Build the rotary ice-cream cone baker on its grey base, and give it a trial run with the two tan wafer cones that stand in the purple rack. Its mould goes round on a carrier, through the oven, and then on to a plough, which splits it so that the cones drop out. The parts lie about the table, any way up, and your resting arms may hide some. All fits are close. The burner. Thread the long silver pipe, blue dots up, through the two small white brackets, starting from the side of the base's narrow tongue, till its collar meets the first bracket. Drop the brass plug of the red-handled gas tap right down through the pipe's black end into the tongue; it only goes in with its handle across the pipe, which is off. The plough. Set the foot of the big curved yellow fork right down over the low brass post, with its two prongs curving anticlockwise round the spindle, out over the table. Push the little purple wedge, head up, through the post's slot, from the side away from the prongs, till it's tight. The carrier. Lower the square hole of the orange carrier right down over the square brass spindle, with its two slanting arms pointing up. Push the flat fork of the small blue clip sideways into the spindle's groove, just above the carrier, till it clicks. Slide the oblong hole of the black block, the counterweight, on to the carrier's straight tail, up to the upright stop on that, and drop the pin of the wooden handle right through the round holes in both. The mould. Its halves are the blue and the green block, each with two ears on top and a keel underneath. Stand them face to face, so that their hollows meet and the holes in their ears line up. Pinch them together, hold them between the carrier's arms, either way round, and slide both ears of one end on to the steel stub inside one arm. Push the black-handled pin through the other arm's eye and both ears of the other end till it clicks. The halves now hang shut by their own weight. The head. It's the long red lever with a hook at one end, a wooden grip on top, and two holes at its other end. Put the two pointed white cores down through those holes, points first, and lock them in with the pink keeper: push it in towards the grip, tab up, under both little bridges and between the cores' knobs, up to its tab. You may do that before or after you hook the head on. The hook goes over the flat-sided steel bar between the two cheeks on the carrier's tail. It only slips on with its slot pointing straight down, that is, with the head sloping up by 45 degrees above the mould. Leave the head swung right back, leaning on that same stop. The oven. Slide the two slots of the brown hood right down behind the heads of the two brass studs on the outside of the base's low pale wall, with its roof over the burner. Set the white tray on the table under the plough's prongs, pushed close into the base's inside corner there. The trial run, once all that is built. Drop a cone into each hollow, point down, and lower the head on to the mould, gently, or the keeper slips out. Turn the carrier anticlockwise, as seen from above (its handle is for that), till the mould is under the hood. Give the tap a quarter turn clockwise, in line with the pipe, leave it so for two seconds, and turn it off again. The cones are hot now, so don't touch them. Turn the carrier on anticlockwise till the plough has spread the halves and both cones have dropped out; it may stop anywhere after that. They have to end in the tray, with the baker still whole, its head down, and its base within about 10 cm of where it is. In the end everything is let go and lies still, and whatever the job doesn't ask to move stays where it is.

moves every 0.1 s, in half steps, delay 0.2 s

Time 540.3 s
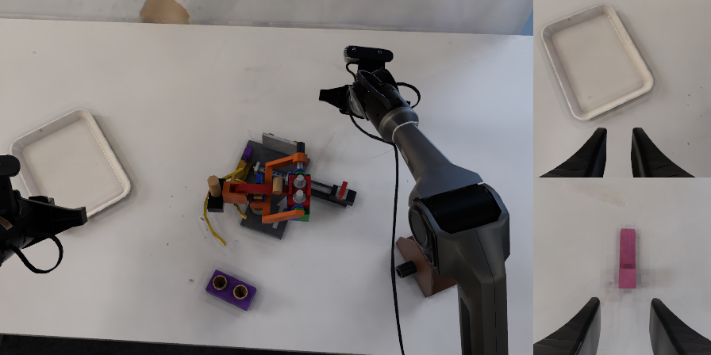C564 R541705390509587549599500483032 L416657316491581558599502511017

L496496494
L496496494
L496496494
L496498496
L498498496
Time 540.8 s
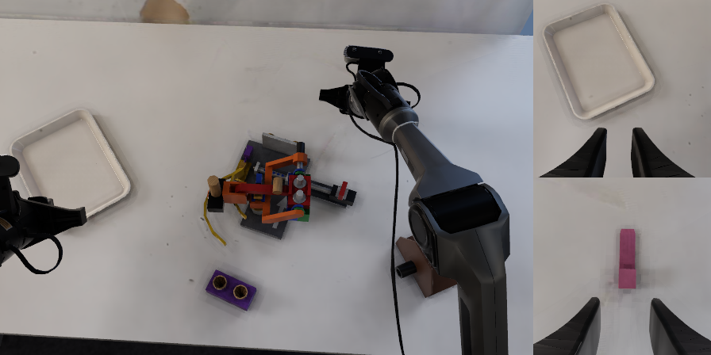C564 R541705390509587549599500483032 L416657316491581558599503512017

L498498496
L498496496
L498498498
L498498498
L498498498
L498498498
L498498498
L498498498
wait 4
